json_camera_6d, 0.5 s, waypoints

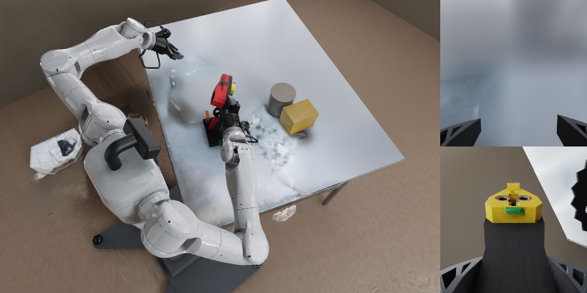R 18 -178 1149, -14 -80 58, -40 58 71, 48. L -196 -445 1360, 63 4 78, 55 69 -47, 69. Camera 1199, 0 -51 -86
{"right": {"position": [0.018, -0.178, 1.149], "rotation": [0.904, 0.132, 0.407, -0.404, 0.581, 0.707], "gripper": 0.048}, "left": {"position": [-0.196, -0.445, 1.360], "rotation": [0.558, -0.722, -0.410, 0.546, 0.691, -0.474], "gripper": 0.069}}

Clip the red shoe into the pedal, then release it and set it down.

{"right": {"position": [0.040, -0.179, 1.133], "rotation": [0.896, 0.118, 0.427, -0.418, 0.545, 0.727], "gripper": 0.005}, "left": {"position": [-0.196, -0.445, 1.360], "rotation": [0.557, -0.723, -0.410, 0.547, 0.690, -0.474], "gripper": 0.070}}
